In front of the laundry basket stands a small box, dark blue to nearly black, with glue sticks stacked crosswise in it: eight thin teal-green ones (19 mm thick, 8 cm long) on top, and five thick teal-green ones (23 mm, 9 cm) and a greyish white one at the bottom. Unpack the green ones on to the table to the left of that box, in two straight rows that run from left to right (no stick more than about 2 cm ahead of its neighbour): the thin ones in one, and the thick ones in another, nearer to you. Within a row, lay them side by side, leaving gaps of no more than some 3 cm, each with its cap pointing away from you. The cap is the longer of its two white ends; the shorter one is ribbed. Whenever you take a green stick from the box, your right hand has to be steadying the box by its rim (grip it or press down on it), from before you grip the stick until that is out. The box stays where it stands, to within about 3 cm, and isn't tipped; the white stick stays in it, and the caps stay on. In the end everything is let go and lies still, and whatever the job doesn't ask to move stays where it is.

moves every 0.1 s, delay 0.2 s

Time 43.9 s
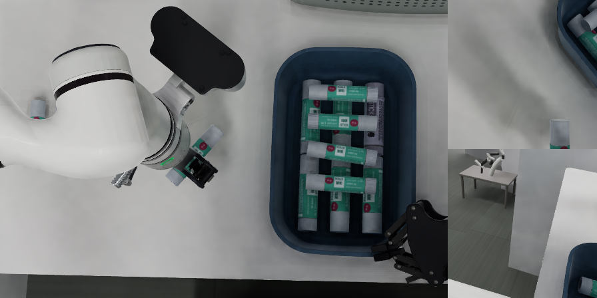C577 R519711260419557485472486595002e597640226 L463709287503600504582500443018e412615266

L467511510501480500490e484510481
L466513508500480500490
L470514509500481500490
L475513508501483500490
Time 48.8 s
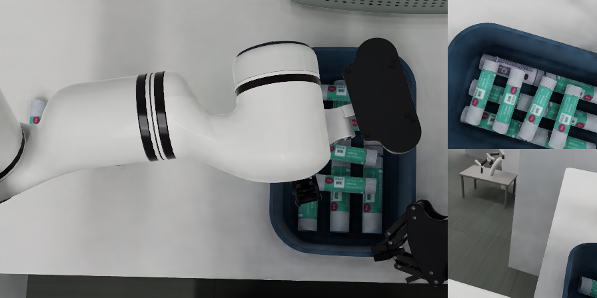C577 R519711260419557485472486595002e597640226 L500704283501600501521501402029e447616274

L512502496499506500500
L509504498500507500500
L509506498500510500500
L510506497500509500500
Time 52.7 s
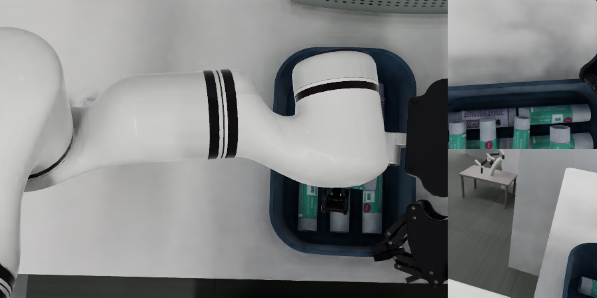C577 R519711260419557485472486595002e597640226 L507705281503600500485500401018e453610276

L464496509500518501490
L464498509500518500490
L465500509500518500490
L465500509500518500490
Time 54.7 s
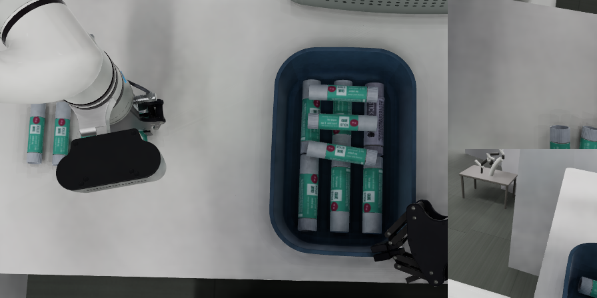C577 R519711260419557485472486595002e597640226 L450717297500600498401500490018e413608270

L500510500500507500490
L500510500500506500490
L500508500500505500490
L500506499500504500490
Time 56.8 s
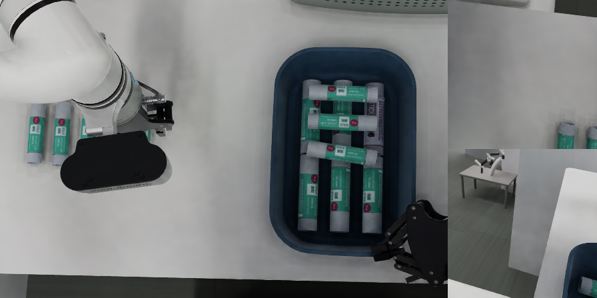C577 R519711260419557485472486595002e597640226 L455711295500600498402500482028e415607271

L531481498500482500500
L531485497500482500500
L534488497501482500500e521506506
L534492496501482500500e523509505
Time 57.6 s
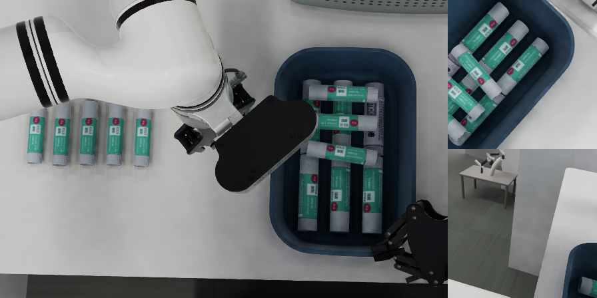C577 R519711260419557485472486595002e597640226 L481702293501600499428500430028e432608277

L534505497501482500500
L535506496501482499500
L534506496500482499500
L522503497500490500500
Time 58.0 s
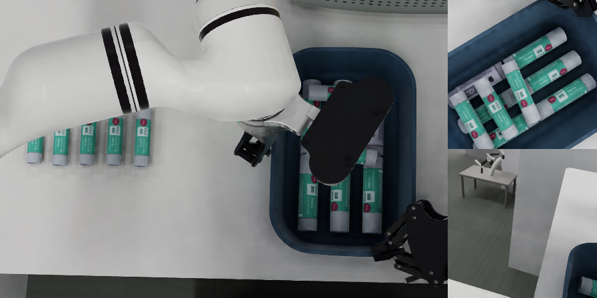C577 R519711260419557485472486595002e597640226 L496704291501600500454501411028e445611277

L518504497500492500500
L518505499500488500500
L520505498501489499500
L513502498501494499500
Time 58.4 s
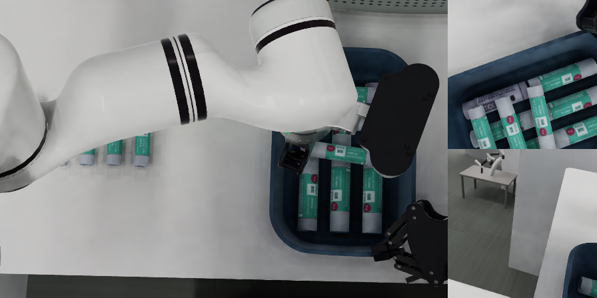C577 R519711260419557485472486595002e597640226 L503706290501600500467500406028e452612276

L510503499500494500500
L509504500500491500500
L510503498500492499500
L508502499500494499500
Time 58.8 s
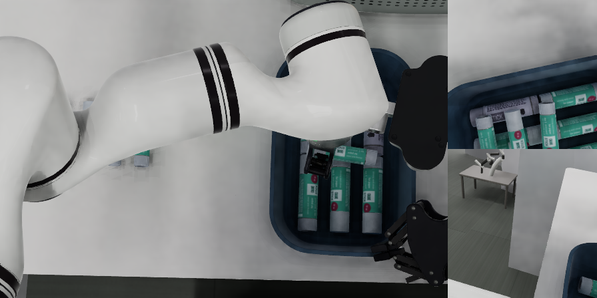C577 R519711260419557485472486595002e597640226 L508708289501600501480501402028e457613274

L506502500500496500500
L505503500
L505503500
L505504500e504495501
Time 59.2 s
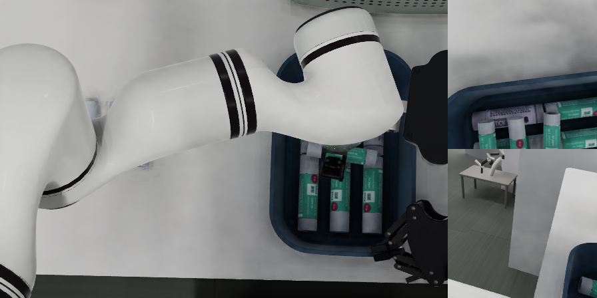C577 R519711260419557485472486595002e597640226 L510709289501600501484501401028e460614274

L504504499e504494501
L502501500
hold
hold
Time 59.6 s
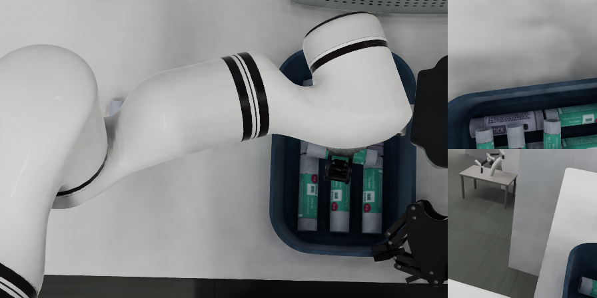C577 R519711260419557485472486595002e597640226 L511711289501600501484501401028e461613273

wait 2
L500511501500499500500
L501522502
L500521499
L501514498
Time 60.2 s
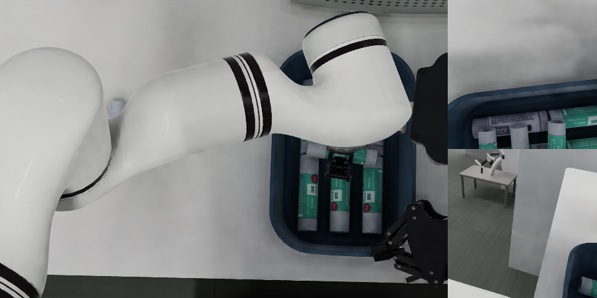C577 R519711260419557485472486595002e597640226 L511716290501600501485501401028e462615272

L501507499500500500472
L500502499500500500472
L500500499500500500483
L500500499500500500483
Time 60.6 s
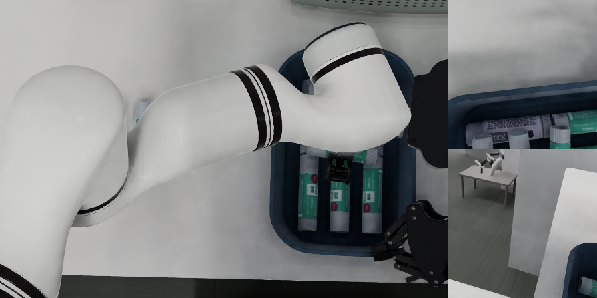C577 R519711260419557485472486595002e597640226 L511718289501600501485501401018e464617271

L500500500500500500483
L500495500
L499489500
L500476500
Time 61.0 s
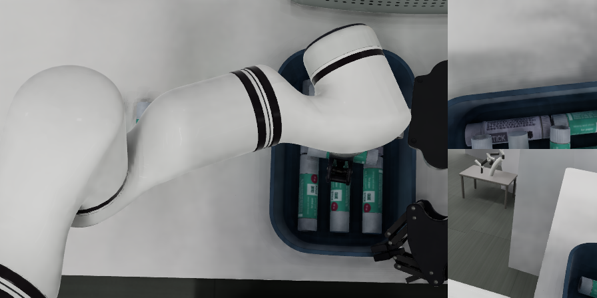C577 R519711260419557485472486595002e597640226 L511717289501600501485501401018e463615272

L501466500e492476513
L501477501e496482509
L499493502
hold
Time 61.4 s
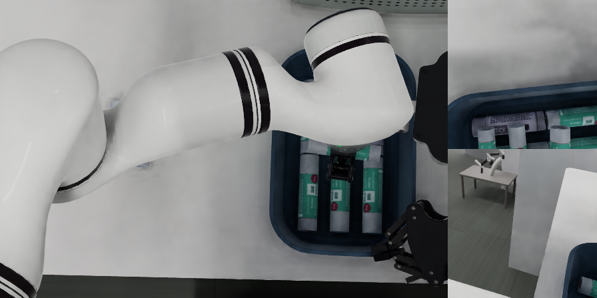C577 R519711260419557485472486595002e597640226 L511708289502600501486501401018e461611274

hold
hold
L489495500500506500490
L477490502500512500490
L468490505500516501490
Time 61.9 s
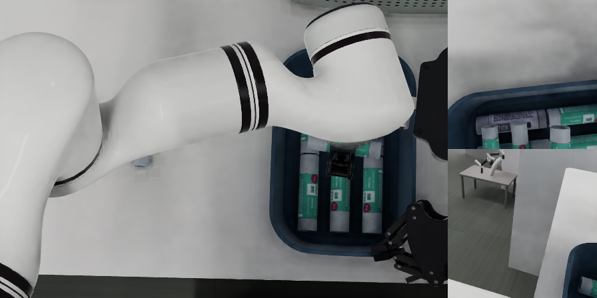C577 R519711260419557485472486595002e597640226 L510707289502600501481501402018e458609276

L467493505500518501490
L468496504500518500490
L467497504500518500490
L467499504500518500490
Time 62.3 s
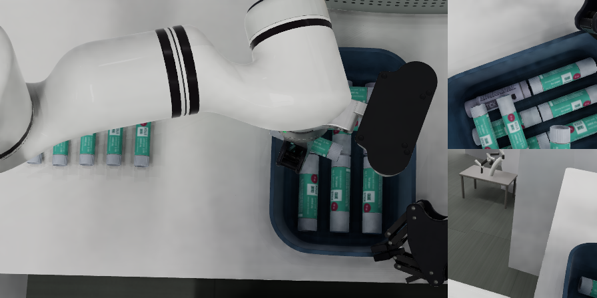C577 R519711260419557485472486595002e597640226 L497704291501600501456501410018e447607278

L468500504500518500490
L468501504500519500490
L468501504500519500490
L467501504500518501490
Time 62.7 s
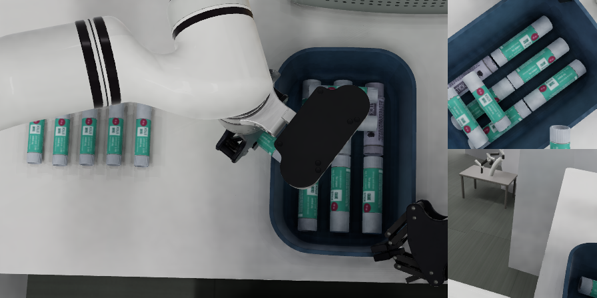C577 R519711260419557485472486595002e597640226 L484704293501600500431501427018e435605278

L467501504500518501490e474502493
L469505504499518500490e475504491
L468509504499518500490
L472514504500518500490
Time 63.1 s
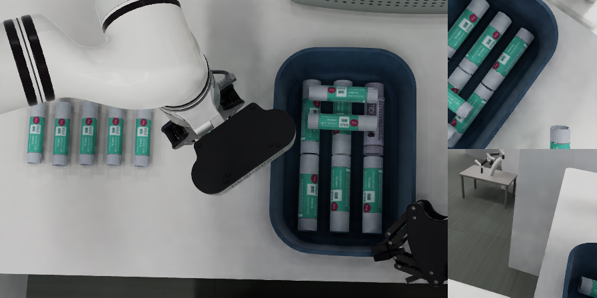C577 R519711260419557485472486595002e597640226 L469705295500600499411500454018e424605275

L474519503500517500490
L482523502500517500490
L487523502500515500490
L495518500500511499490
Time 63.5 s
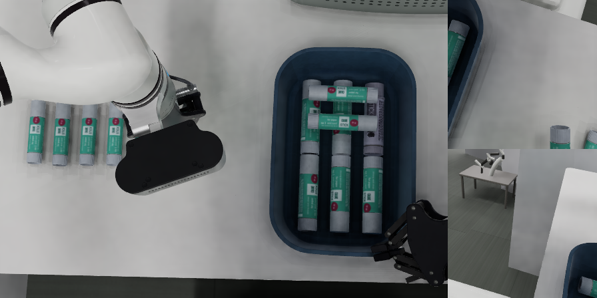C577 R519711260419557485472486595002e597640226 L460712296500600499403500476018e419607273

L497515500500509500490
L499514500500510500490
L500512500500509500490
L500510500499507500490
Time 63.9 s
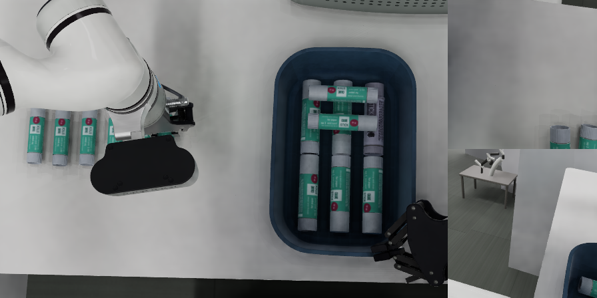C577 R519711260419557485472486595002e597640226 L458719296500600499400500493018e419611272

L501506500500504499490
L501504500
L500505500500501500490
L500506501
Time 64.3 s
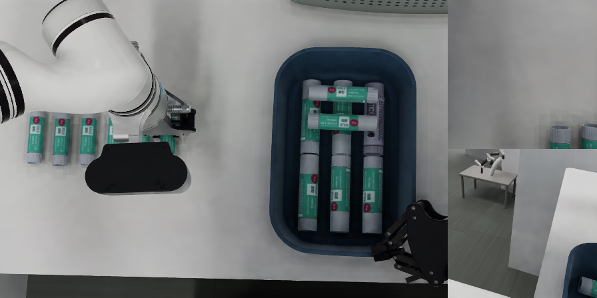C577 R519711260419557485472486595002e597640226 L458722296500600499400500499018e420613271

L501506500
L501505500500501500490
L500504500
L501502500500501500514
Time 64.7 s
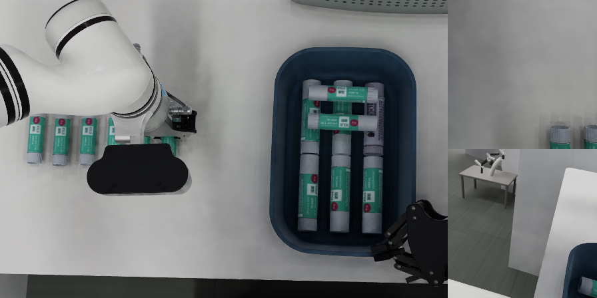C577 R519711260419557485472486595002e597640226 L458724296500600499400500500018e421614271

L501501500500501500511
L501501500500500500509
Le498504497
Le498504497
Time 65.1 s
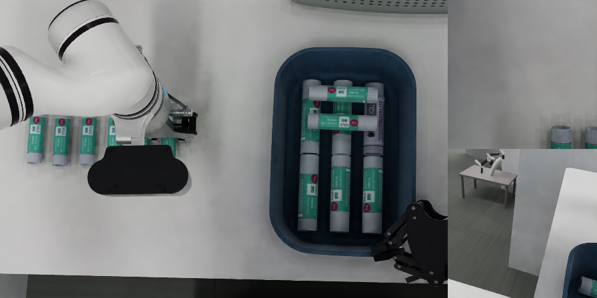C577 R519711260419557485472486595002e597640226 L458725296500600498400500501028e421614271

hold
hold
hold
L500486501
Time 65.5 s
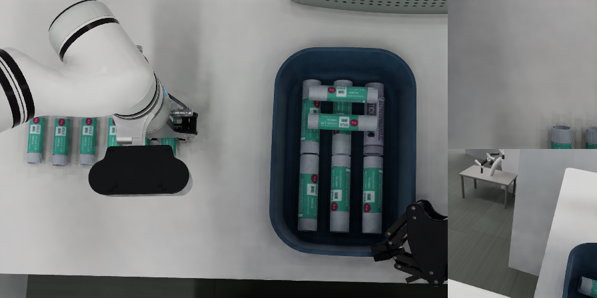C577 R519711260419557485472486595002e597640226 L458725296500600498400500501028e421614271

L500472501
L505471502501494499500
L510477502501488499500
L516481501500484499500
L519482502500482499500
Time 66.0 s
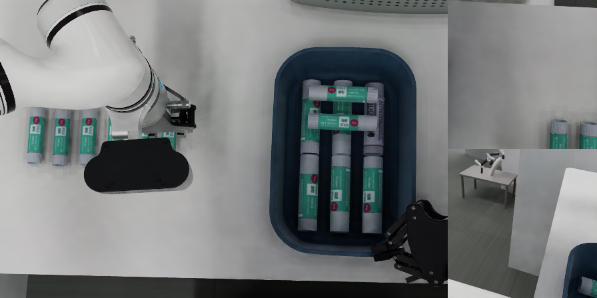C577 R519711260419557485472486595002e597640226 L460715296501600499400501492028e419610272

L521484502500482498500
L522486501500482498500
L523488501500481498500
L525490501500482498500e512506502
